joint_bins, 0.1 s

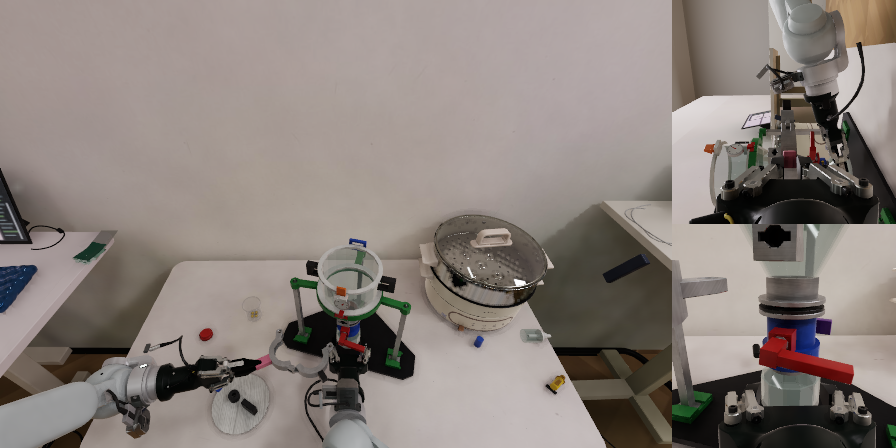R joints -52 77 -25 81 28 4 49, 557 -27 58, 96 -2 -28, -2 -100 0, 63. L joints 16 -31 66 -70 65 -36 -68, 416 169 177, 21 -98 1, 1 -1 -100, 14. Camera 100 -9 833, 76 2 -65, 2 -100 -1

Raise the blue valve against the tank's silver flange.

129 127 127 129 129 128 129 64 128 128 128 128 128 128 128 0
